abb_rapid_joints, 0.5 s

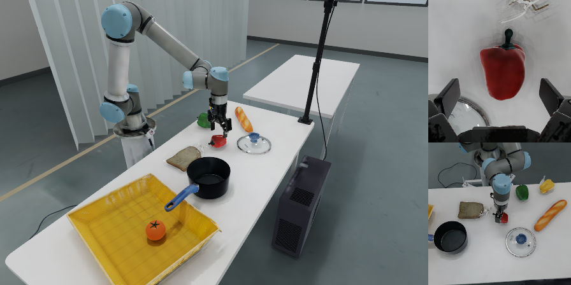R joints 141 -105 -113 -51 89 130, 432 320 74, 0 0 -100, -98 -20 0, 89. Camera 1431 -243 763, -74 40 -54, 47 88 0
MoveAbsJ [141.2,-105.3,-113.1,-51.2,89.0,130.4], vmax, fine, tool0;
g_MoveTo 88.8;

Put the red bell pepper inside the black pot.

MoveAbsJ [141.4,-109.1,-115.4,-45.2,89.0,131.1], vmax, fine, tool0;
